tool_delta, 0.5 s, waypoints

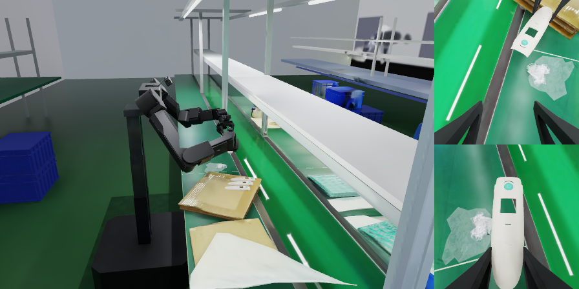R 80 672 1734, 8 75 66, 99 -1 -10, 35. L 73 641 1935, 28 73 -62, -91 1 -40, 63. Camera 810, 0 34 94, 100 0 0

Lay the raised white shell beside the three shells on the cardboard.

R444502449478502518494 L456490479520504478499
